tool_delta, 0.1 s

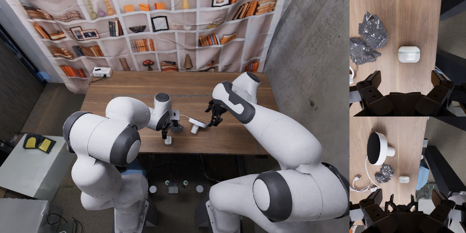R 177 834 534, -43 90 -2, 1 -2 -100, 85. L -59 1012 548, 0 100 -2, 0 -2 -100, 85. Camera 1128, 0 84 55, 100 0 0

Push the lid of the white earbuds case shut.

R500500500500500500499 L495509497502501500501
